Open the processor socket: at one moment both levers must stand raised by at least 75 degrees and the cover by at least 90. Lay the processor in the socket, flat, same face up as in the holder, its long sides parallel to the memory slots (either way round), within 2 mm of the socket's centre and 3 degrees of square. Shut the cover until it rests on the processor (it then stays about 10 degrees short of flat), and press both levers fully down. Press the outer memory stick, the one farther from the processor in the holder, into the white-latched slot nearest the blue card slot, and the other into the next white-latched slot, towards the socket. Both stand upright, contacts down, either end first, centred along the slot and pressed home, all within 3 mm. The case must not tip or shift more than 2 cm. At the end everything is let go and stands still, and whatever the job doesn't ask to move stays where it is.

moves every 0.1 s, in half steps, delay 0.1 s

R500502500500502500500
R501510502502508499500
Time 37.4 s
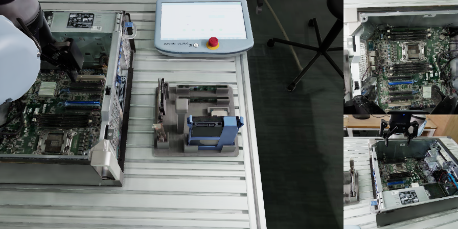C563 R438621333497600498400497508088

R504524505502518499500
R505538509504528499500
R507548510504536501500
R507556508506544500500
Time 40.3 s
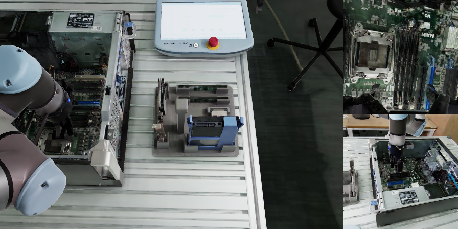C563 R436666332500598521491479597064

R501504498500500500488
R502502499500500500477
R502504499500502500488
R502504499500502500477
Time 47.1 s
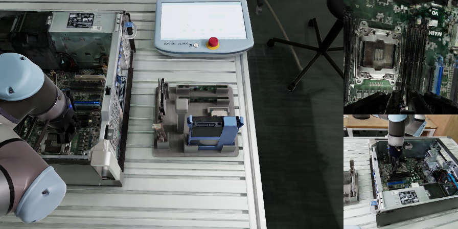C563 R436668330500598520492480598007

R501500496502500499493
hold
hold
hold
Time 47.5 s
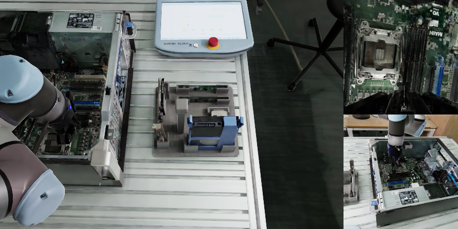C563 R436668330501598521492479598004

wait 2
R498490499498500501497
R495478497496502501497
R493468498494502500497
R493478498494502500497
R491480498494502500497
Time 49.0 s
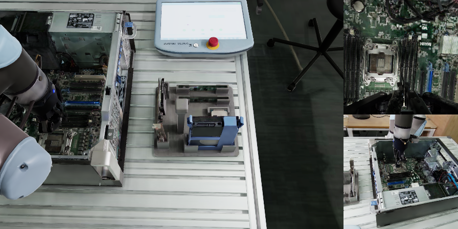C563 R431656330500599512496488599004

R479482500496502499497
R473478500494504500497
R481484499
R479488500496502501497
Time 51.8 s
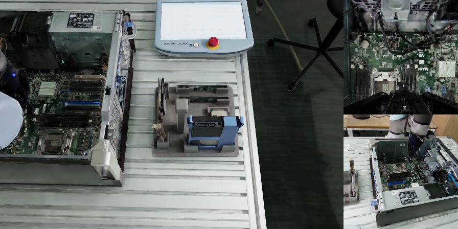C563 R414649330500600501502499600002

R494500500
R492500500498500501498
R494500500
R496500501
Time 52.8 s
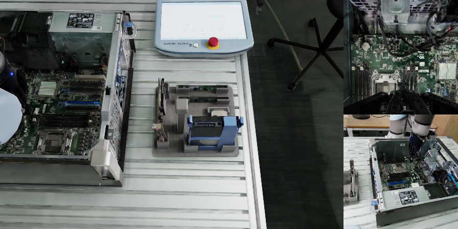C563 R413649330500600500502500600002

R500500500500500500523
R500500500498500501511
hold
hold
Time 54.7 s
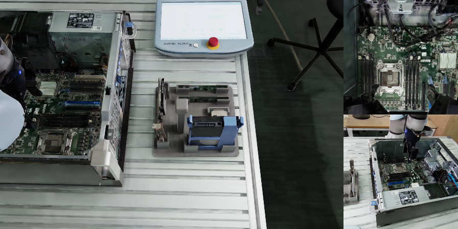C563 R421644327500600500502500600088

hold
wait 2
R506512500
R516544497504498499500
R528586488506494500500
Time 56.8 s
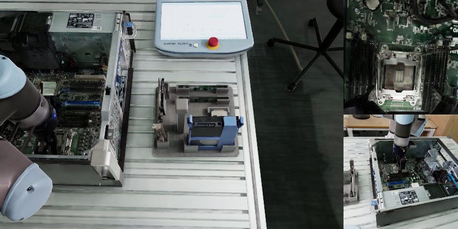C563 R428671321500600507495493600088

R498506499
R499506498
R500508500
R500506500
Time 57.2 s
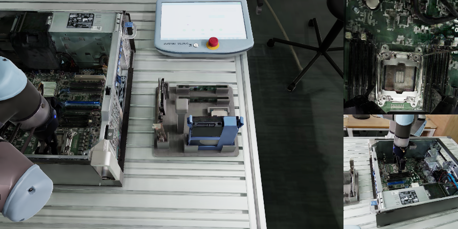C563 R428672321500600507495493600088

R498506501
R498506499
R498508499
R498508499
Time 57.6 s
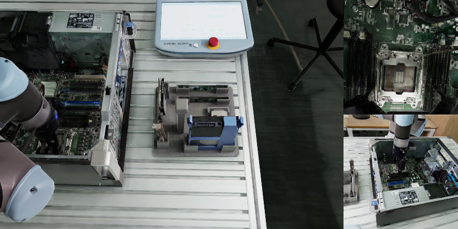C563 R428673321500600507495493600088

R499504498
hold
hold
hold
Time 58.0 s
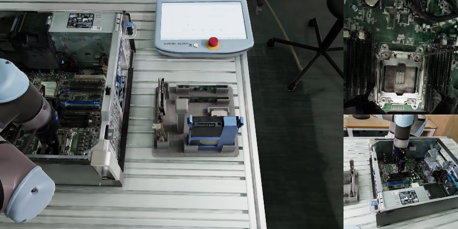C563 R428674321500600507495493600088

R498500501
R499500502
R499500504
R499500504
R499500504
R501500504
R501500504
R501498504
R501498504
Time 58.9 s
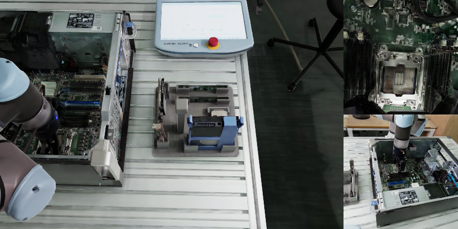C563 R428674321500600507495493600088

R501498504
R501498504
R501498504
R501498504
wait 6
R501494504
R501492504
R503486503
R503482503
R504484499
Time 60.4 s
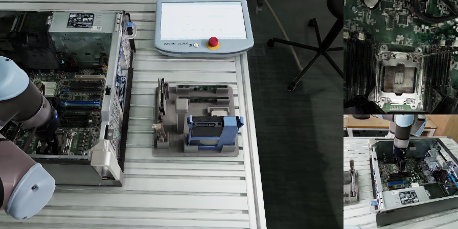C563 R428672321500600507495493600088

R503488495
R502484493
R498476492
R498468494
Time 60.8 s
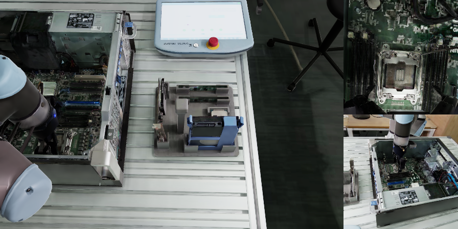C563 R428669320500600507495493600088

R499466496
R499466496
R499476498
R502486499
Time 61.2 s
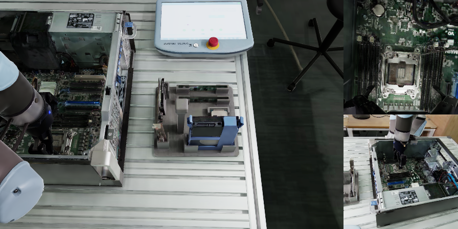C563 R428663320500600507495493600088

hold
hold
hold
hold
R495498491494500500475
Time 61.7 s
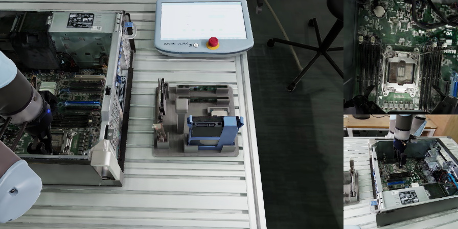C563 R428663319500600507495493600088

R491494482485502500475
R484492473479502500460
R484492473479502500466
R484494473479502500460
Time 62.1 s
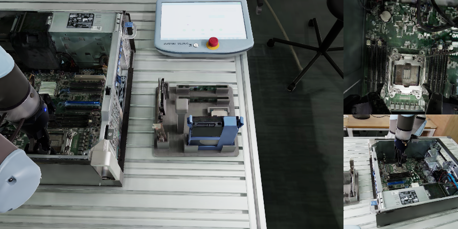C563 R426662316500600497496503600052

R486494475479502500462
R480498481482502501475
R475502486484500501489
R473504493488500501500
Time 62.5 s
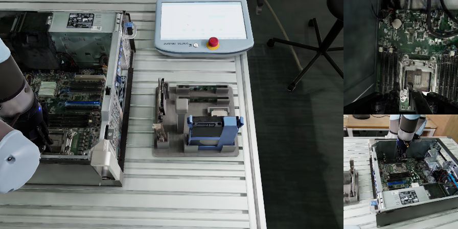C563 R423661312499599486497514599013

R476502495489500499500
R484502496
R486502496494500500500
R486502496494500500500
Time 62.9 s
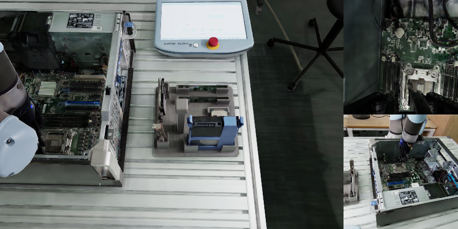C563 R419662311500598481497519598013

R482502497492500500500
R484502496494500500500
R487504498494500500500
R486502496494500500500
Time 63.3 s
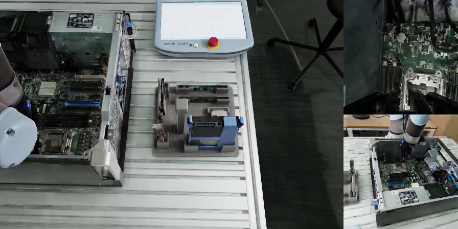C563 R417662311500597477497523597013

R489502497494500500500
R493500498
R498506499
R499508498
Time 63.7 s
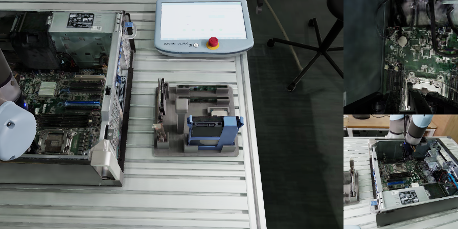C563 R415662310500597474497526597013

R499510496
R499508496
R499508496
R499508496
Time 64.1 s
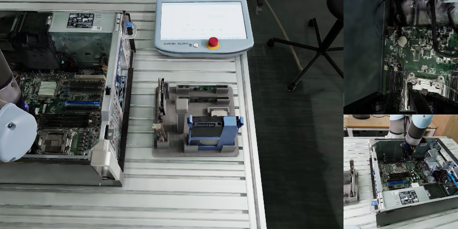C563 R415663310500597474497526597013

R499508496
R499508496
R501508498
R501508496
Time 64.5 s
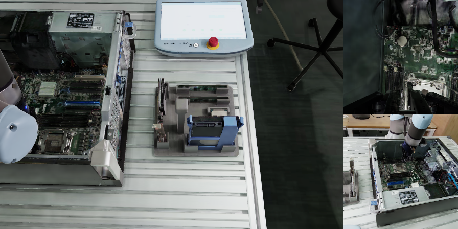C563 R415664310500597474497526597013

R501508496
R499508496
R499508496
R499508496
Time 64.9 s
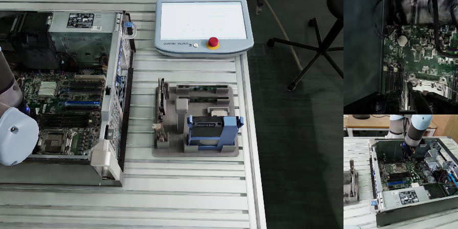C563 R415665310500597474497526597013

R499508496
R499506498
hold
hold
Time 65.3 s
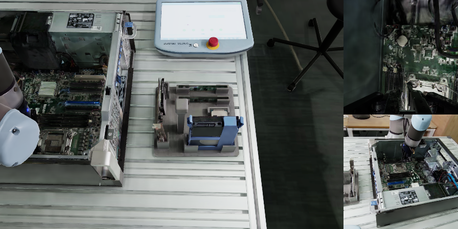C563 R415666309500597474497526597013

hold
R499502498500500500487
R499500498500500500487
R500500500500500500488
hold
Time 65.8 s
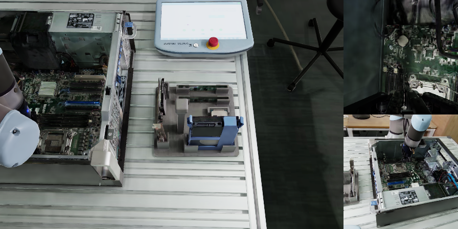C563 R415666309500597474497526597003

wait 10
R506488500
R510478499498500501497
R513472500496502499497
R516474499
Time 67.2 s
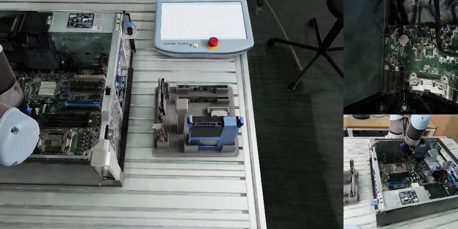C563 R416663309499596473497527596003

R518474499496502499497
R518476499
R523478500496502499497
R525480499
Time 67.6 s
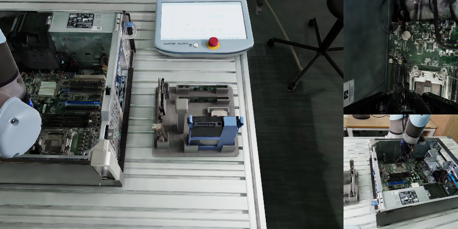C563 R419659309499596471498529596003

R525480499496502499497
R525484499
R525486499496502499497
R523490500
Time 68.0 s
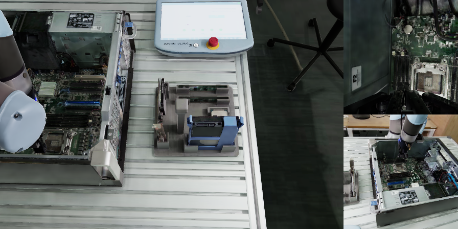C563 R423656309499595469499531595003

R521490500
R519494501498502499498
R516496499
R516498497
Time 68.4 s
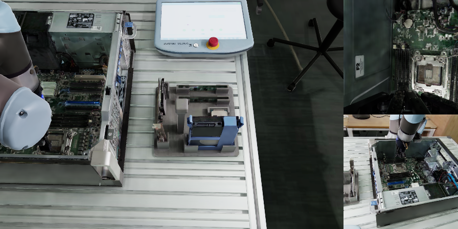C563 R427655309499594467501533594000

R514498498
R513498496498500501500
R512496499
R510498497
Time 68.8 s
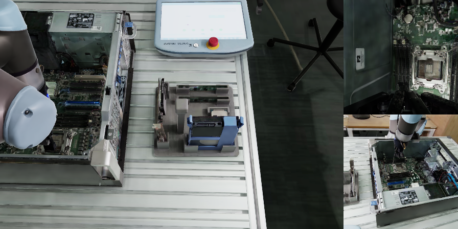C563 R429654309499594467501533594000

R508500498498500499500
R508502498
R508502498
R506500498
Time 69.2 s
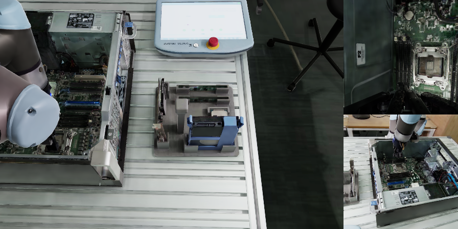C563 R431654309500594466501534594000

R506500498
R506500498498502501500
R506502498
R506502498
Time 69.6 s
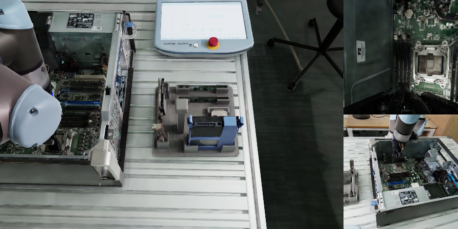C563 R432654309499594465502535594000

R506502498
R508500498
R506500498
R506500498
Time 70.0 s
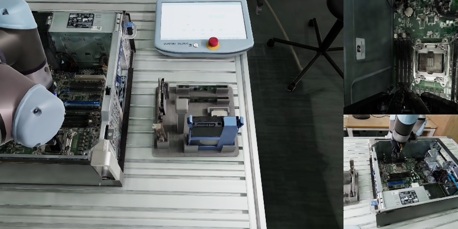C563 R433654309499594465502535594000

R506500498
R508500498498500501500
R506502498
hold
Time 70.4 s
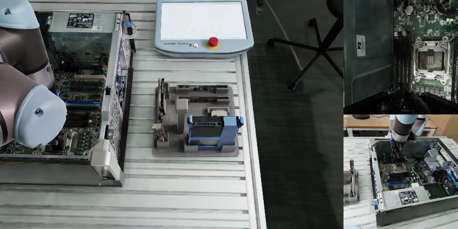C563 R434654309499594465502535594000

hold
hold
hold
R499500498498500501525
R499500498500500500525
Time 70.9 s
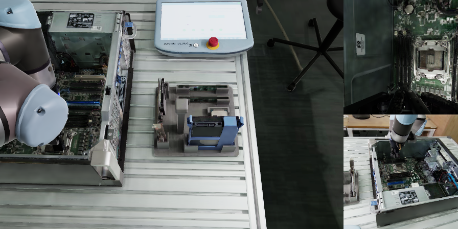C563 R434654309499593464502536593001

R500500500500500500525
R501500502499500498512
hold
hold
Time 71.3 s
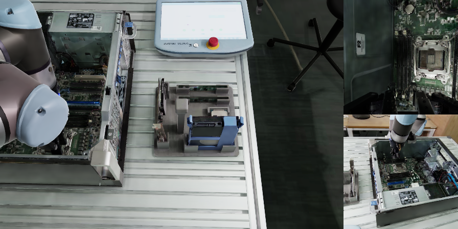C563 R434654309500593464502536593025

hold
hold
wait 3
R493496504506500500521
R488492510511500501521
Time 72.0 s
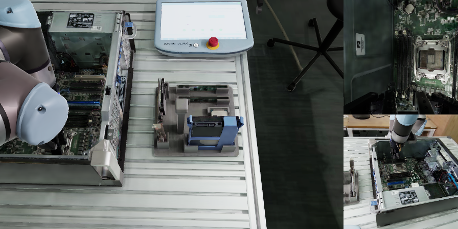C563 R434654309500593464502536593025

R485488513515500500520
R487490512513500500508
R486492510510500499500
R488494510508500500500
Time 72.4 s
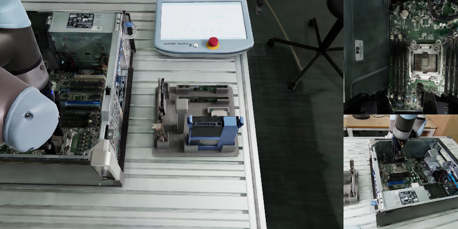C563 R432652311499596472502528596046

R490496507506500500500
R492496507506500500521
R491496505506500500521
R493496504506500500521
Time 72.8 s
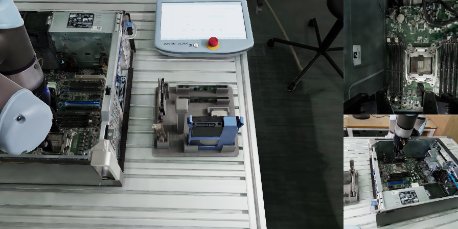C563 R430651313500597476502524597058

R493496504506500500509
R493496506506500500500
R495496504
R495498504504500501500
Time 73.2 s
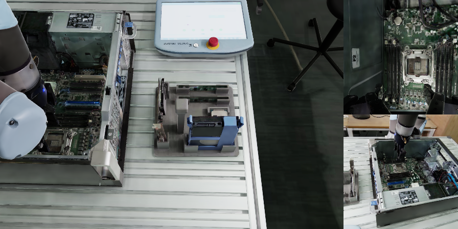C563 R429650314499598479502521598067

R494498502
R495498504504500501500
R497498503
R497498503504500499500
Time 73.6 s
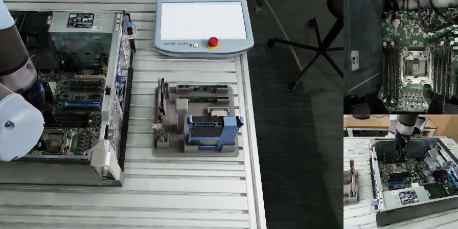C563 R428650315499598481502519598067

R496498501504500499500
R495498504
R495498504504500501500
R495498504
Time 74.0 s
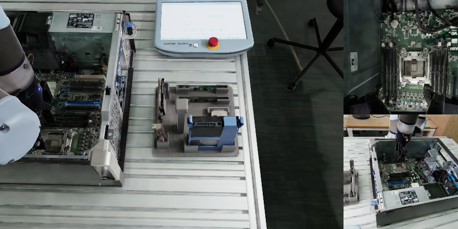C563 R427649315500599483502517599067

R497498503504500501500
R496498501
R496498501504500499500
hold
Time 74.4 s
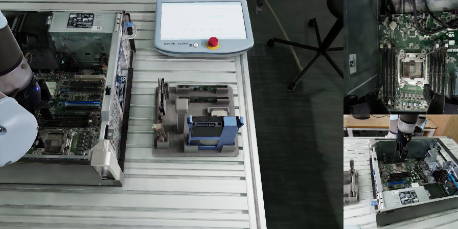C563 R427649316499599485502515599067

hold
hold
hold
R501510504
R505534511506500500500
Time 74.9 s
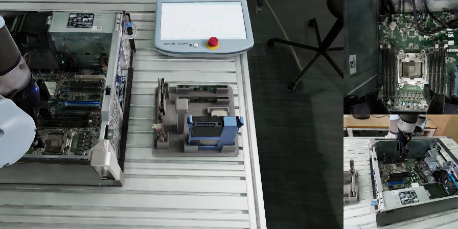C563 R427649316500599486502514599067

R509564516513500500500
R511584518517500501500
R508586514517500501500
R505574511515500500500
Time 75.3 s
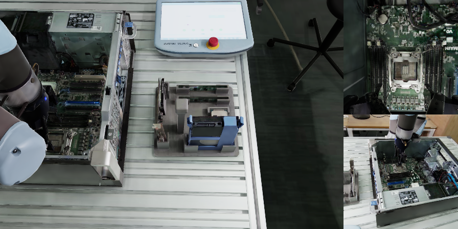C563 R428661319500600495502505600067

R503550503510500499500
R502522501
R502506499
hold
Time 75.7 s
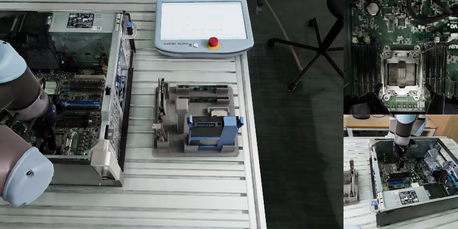C563 R428668320500600500502500600067

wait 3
R500502500
R500506500
R500508500
R499510498
R499508498
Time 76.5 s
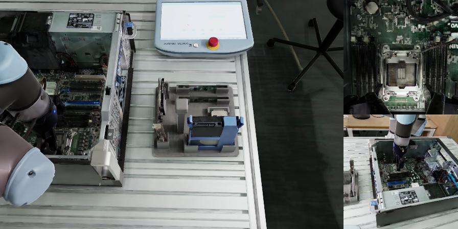C563 R429669320500600500502500600067

R499508498
R499506498
R499506498
R499506498
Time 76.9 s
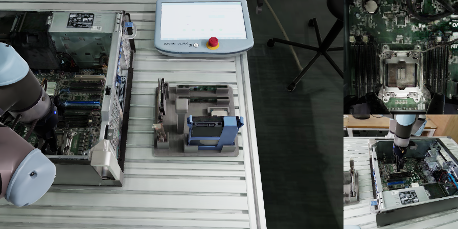C563 R429670320500600500502500600067

R499508498
R499508498
R499508498
R499506498
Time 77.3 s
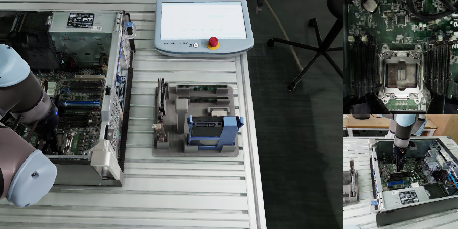C563 R429671320500600500502500600067

R499506498
R499506498
R499506498
R499504498
